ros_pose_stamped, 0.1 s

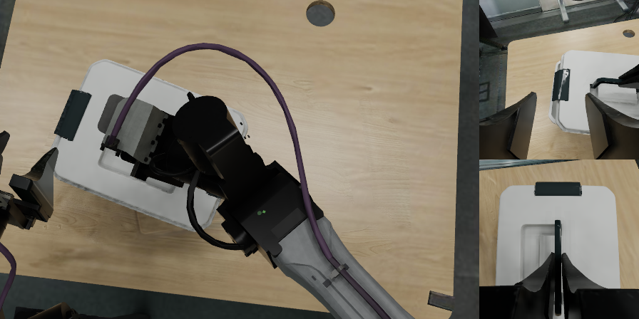R 278 137 224, 30 84 -45, 95 -25 16, 7. L 235 254 297, 97 -16 -17, -17 -98 -7, 56. Camera 99 -13 949, 23 3 -97, 12 -99 0
right_pose: {position: {x: 0.2776, y: 0.1370, z: 0.2243}, orientation: {x: -0.647, y: -0.551, z: -0.456, w: 0.263}}
right_gripper: {position: 0.0070}
left_pose: {position: {x: 0.2348, y: 0.2537, z: 0.2966}, orientation: {x: 0.760, y: -0.089, z: 0.643, w: 0.029}}
left_gripper: {position: 0.0565}

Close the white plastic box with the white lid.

right_pose: {position: {x: 0.2814, y: 0.1412, z: 0.2183}, orientation: {x: -0.651, y: -0.544, z: -0.462, w: 0.260}}
right_gripper: {position: 0.0000}
left_pose: {position: {x: 0.2348, y: 0.2536, z: 0.2969}, orientation: {x: 0.759, y: -0.090, z: 0.644, w: 0.028}}
